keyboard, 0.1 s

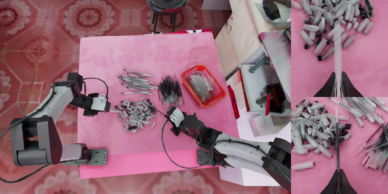R 111 813 181, -64 56 52, 61 -3 79, 1. L -182 796 211, 60 80 -8, -12 0 -99, 9. Camera 862, 1 94 33, 100 -1 0

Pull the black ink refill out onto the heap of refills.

R> d7 f1 w2 e4 x1 L> x9
